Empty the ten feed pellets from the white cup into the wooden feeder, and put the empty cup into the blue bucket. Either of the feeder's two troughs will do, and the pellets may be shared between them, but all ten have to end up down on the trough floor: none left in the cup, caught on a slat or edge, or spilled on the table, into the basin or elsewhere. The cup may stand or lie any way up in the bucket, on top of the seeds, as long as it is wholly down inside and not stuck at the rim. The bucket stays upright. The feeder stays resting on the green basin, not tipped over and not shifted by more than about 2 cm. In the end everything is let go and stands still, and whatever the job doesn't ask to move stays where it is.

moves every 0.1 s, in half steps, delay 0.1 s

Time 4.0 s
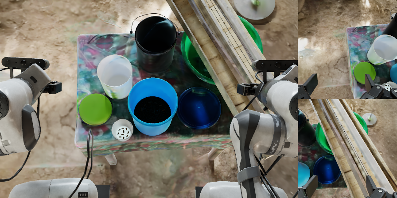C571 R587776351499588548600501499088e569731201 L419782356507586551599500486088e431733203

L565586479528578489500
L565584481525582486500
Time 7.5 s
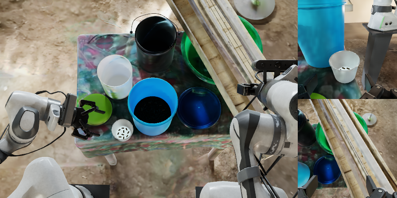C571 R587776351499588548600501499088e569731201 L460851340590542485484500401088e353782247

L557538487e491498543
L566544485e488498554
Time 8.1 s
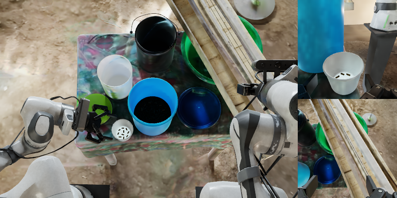C571 R587776351499588548600501499088e569731201 L472859338591540485484500401088e351784257

L540520489
L533514490e497498531
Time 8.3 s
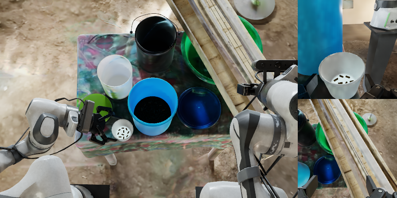C571 R587776351499588548600501499088e569731201 L476861337590540485484500401088e351784260

L527510494e498496527
L521506493
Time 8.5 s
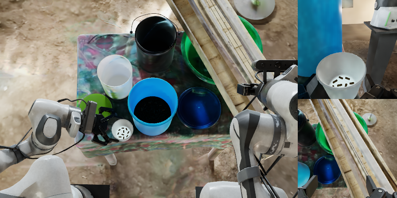C571 R587776351499588548600501499088e569731201 L478862337590540485484500401088e351784263

L517504492
L513500493
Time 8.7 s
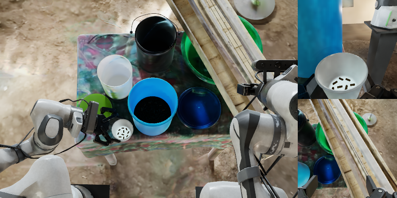C571 R587776351499588548600501499088e569731201 L479863337590541485483500401088e351784265

L509500494
L509498494
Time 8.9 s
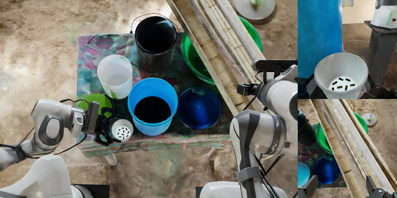C571 R587776351499588548600501499088e569731201 L479863337590541485483500401088e351784265

L509498494
L509498494
L509498494
L507498494
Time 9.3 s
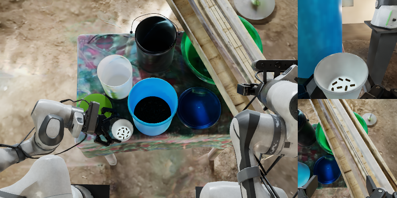C571 R587776351499588548600501499088e569731201 L480863337590541485483500401088e351784265

L505498497
hold
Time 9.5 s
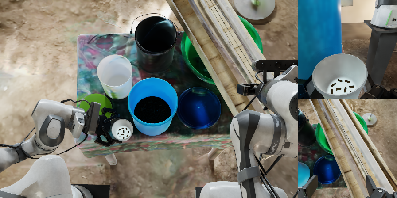C571 R587776351499588548600501499088e569731201 L480863336590542485483500401088e351784265

hold
hold
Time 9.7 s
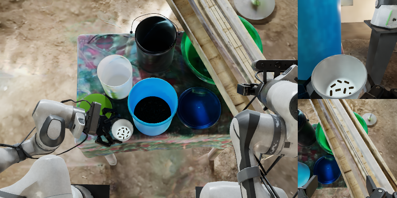C571 R587776351499588548600501499088e569731201 L480863336589542485483499401088e351784265

hold
L498500500502500500460
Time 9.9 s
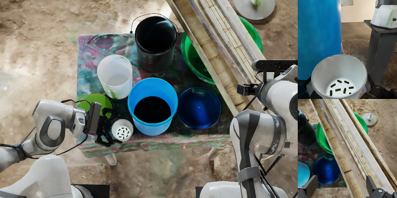C571 R587776351499588548600501499088e569731201 L480863336589542485484499401088e351784265

L498500500502500500460
L498500500500500500460
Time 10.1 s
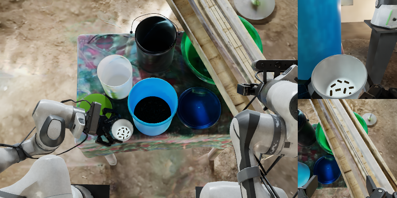C571 R587776351499588548600501499088e569731201 L480863336589542485484500401077e351784265

L498500500500500500460
L498500500500500500460
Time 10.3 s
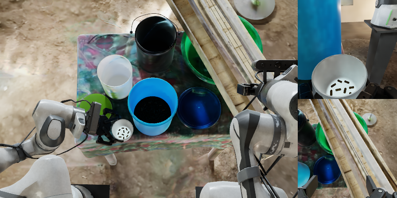C571 R587776351499588548600501499088e569731201 L480863336589542485484500401077e351784265

L498500500500500500460
hold
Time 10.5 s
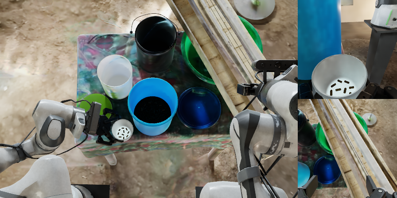C571 R587776351499588548600501499088e569731201 L480863336589542485484500401077e351784265

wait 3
L494480499
L488460501
L480420501
L472384496
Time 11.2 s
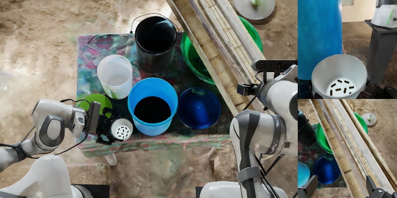C571 R587776351499588548600501499088e569731201 L479860337589543486484501401077e351783263

L471350490
L472332484
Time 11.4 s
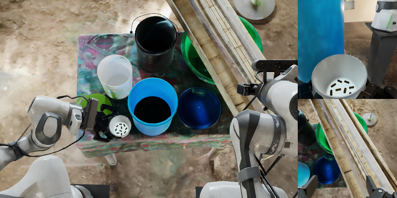C571 R587776351499588548600501499088e569731201 L478853338589543486484501401077e351781259

L479324482
L487322480
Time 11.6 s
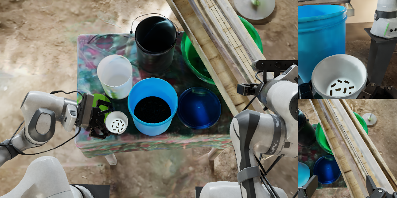C571 R587776351499588548600501499088e569731201 L476841339589543487484501401077e352777252

L496322482
L503318487
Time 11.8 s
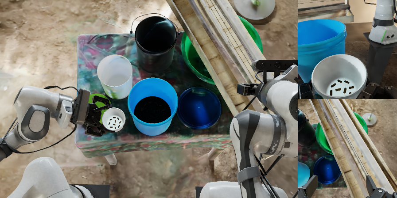C571 R587776351499588548600501499088e569731201 L474826337588545486485501401077e354774245

L531320499490500494490e501494498
L553324508486500491490e491488541
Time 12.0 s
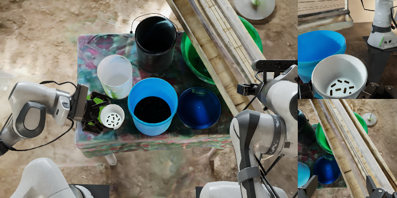C571 R587776351499588548600501499088e569731201 L474817338588545487485500401077e355772243

L597368519475498491490
L633410533470498493490
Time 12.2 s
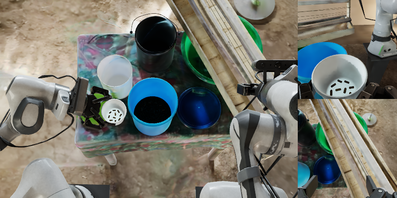C571 R587776351499588548600501499088e569731201 L479803338589544487487496401077e354770247

L658448546463498492490
L670472551460500495490
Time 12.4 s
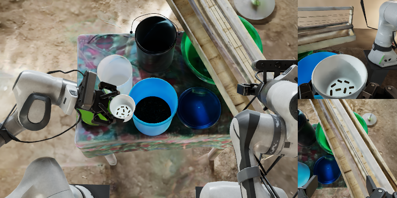C571 R587776351499588548600501499088e569731201 L487799340590541486489490401077e353768255

L669488557457498500490
L665498565455496502490
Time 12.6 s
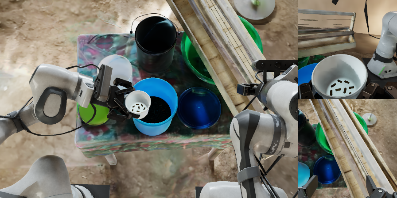C571 R587776351499588548600501499088e569731201 L501797342591538482489481402077e354765273

L662504569451492503490
L660508570448490504490
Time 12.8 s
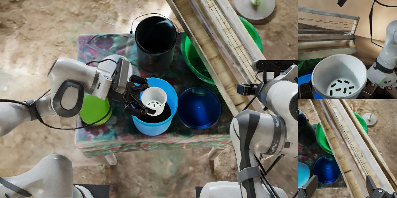C571 R587776351499588548600501499088e569731201 L513797346591536479490471405077e358761291

L656512571438486508490
L654514569433484511490
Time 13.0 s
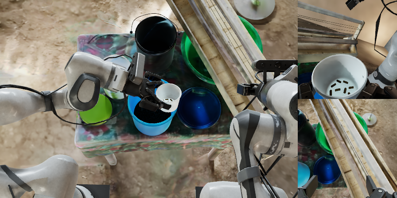C571 R587776351499588548600501499088e569731201 L528799350591534476493455411077e368758309

L647516567427482513490
L640518566426482515490
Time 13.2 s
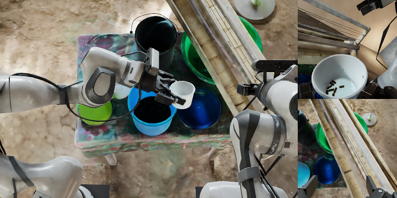C571 R587776351499588548600501499088e569731201 L537800353591533474497443418077e375757318

L638518565426482515490
L636518565426482517490
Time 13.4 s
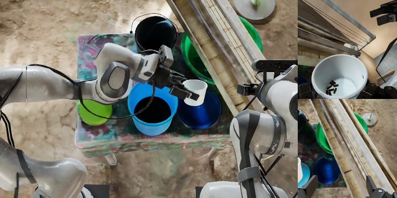C571 R587776351499588548600501499088e569731201 L550802357591531471504426433077e387757329

L637518567424482518490
L639518566424482518490
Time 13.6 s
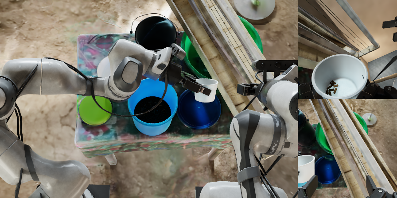C571 R587776351499588548600501499088e569731201 L557803359590530470509418444077e394757333

L627514559432486516490
L613512552440488514490
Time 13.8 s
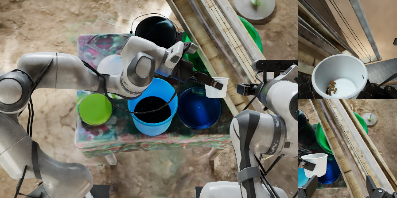C571 R587776351499588548600501499088e569731201 L567805363591529469515409460077e404758339

L584506544451492511490
L562502537461494509490
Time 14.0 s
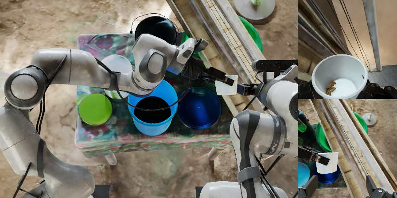C571 R587776351499588548600501499088e569731201 L577807366590528468521405476077e414759342

L533496529474498504490
L516494523482500502490
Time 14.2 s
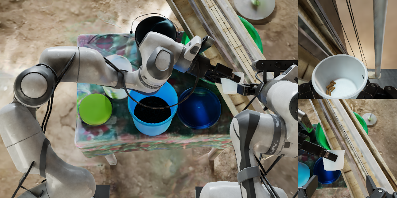C571 R587776351499588548600501499088e569731201 L581808367590528467523404483077e418759343

L504494518488500501490
L501496512492500500490
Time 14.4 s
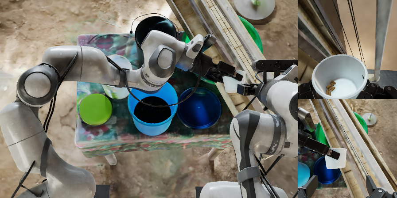C571 R587776351499588548600501499088e569731201 L581807368590527467523404485077e419759344

L500496508492502500490
L501496506494502499490
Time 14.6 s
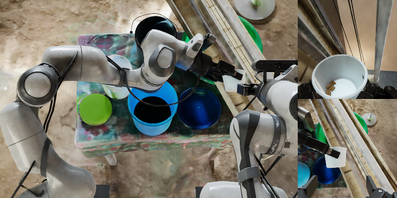C571 R587776351499588548600501499088e569731201 L581807369590527467524404485077e419759344

L502496508
L503498505
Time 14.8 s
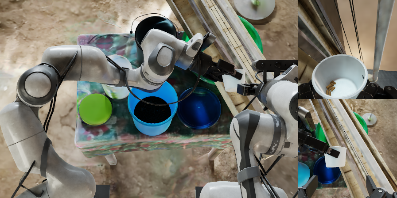C571 R587776351499588548600501499088e569731201 L581807369590526466523404487077e419759344

hold
hold
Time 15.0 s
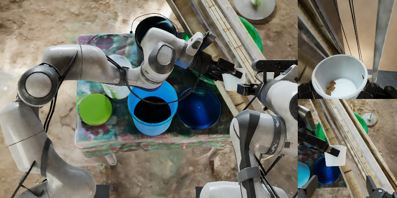C571 R587776351499588548600501499088e569731201 L582807370590526466523403488077e420759344

hold
hold
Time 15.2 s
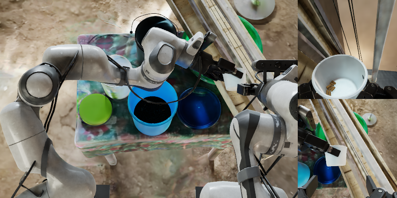C571 R587776351499588548600501499088e569731201 L582807370590526466523404488077e420759344

hold
hold
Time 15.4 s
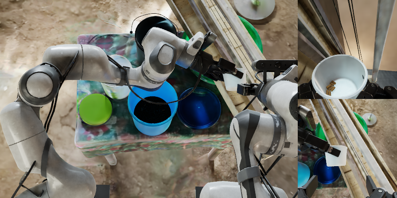C571 R587776351499588548600501499088e569731201 L582807370590526466524404488077e420759344

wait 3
L498502500490498502490
L500502500481494505490
L500504502472492511490
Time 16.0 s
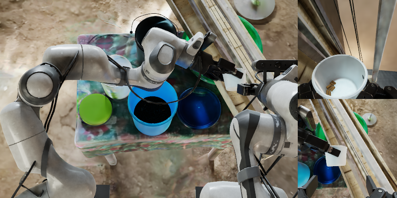C571 R587776351499588548600501499088e569731201 L582807370590526466524403490077e420759344

L502504501464490514490
L504502501464490514490
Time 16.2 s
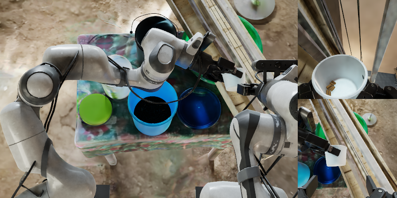C571 R587776351499588548600501499088e569731201 L582807370591525466525403496077e420758344

L507502503465490516490e510496500
L509502502467490516490
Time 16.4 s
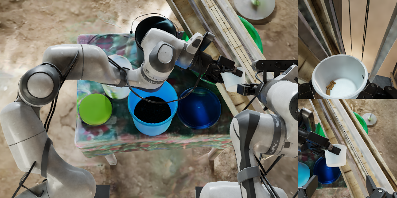C571 R587776351499588548600501499088e569731201 L582808370591525466529405507077e421758343

L509502502468492514490
L507504503470492513490
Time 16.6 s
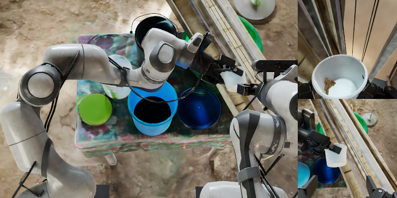C571 R587776351499588548600501499088e569731201 L582807370591525466531406513077e421758343

L507504503472492513490
L507502503472492513490
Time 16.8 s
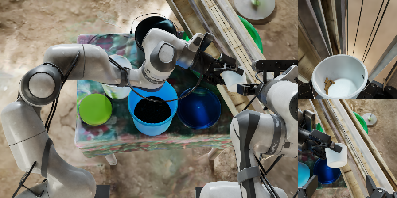C571 R587776351499588548600501499088e569731201 L582808370591525466533408522077e422758343

L507500503473492515490
L507500503473492515490
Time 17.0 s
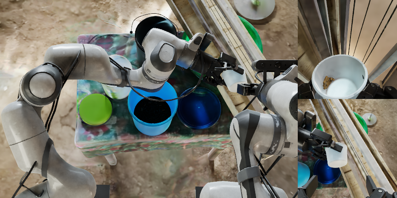C571 R587776351499588548600501499088e569731201 L583808370591524466535411528077e422757343

L507500503473492515490e508500500
L507502503471492515490e507504503
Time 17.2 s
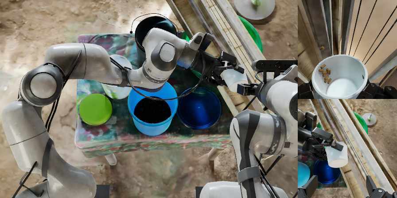C571 R587776351499588548600501499088e569731201 L583807370591525466537414535077e423756343

L507502503470492513490
L505504503470492513490
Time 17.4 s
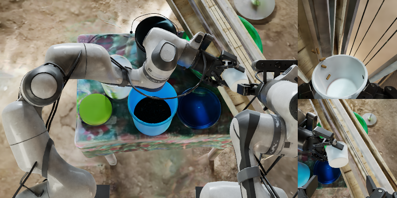C571 R587776351499588548600501499088e569731201 L583807370591525466538417540077e423756343

L504504501470492513490
L504506501478494511490
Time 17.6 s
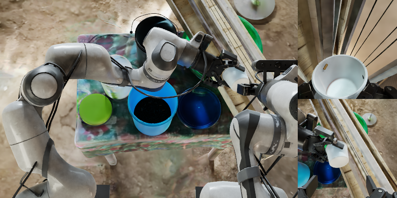C571 R587776351499588548600501499088e569731201 L583807371591525466539421546077e423756343

L504504501485496508490
L504504501491498506490
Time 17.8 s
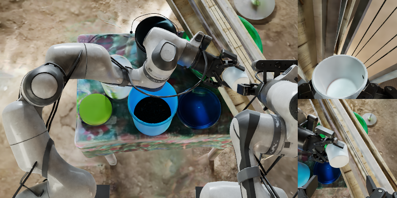C571 R587776351499588548600501499088e569731201 L583807371591525466540424551077e423756343

L504502499495500503490
L504502499
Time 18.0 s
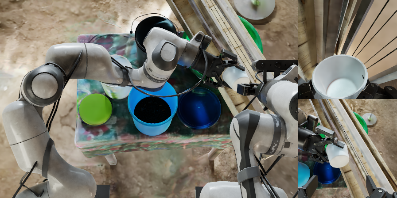C571 R587776351499588548600501499088e569731201 L583807371591525466540425552077e424756343

L504504501
L502504501
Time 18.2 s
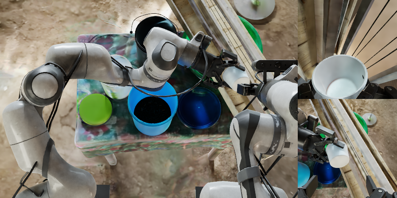C571 R587776351499588548600501499088e569731201 L584807370591525466541425552077e424756343

hold
hold
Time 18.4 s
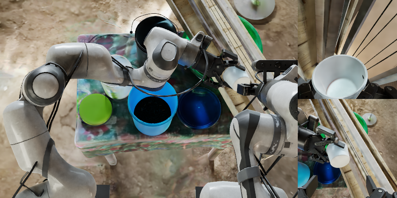C571 R587776351499588548600501499088e569731201 L584808371590525466541426553077e424756343

hold
hold
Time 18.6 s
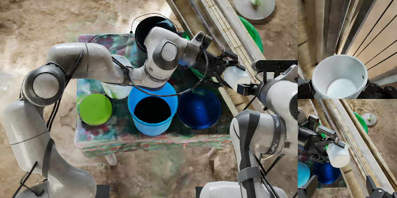C571 R587776351499588548600501499088e569731201 L584808371590525466541426553077e424756343

L482482492507500511490
L463464484511500522490
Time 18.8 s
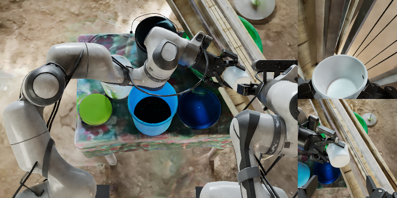C571 R587776351499588548600501499088e569731201 L584807371590526466541426553077e424755343

L423442469522502542490
L383426455532504558490
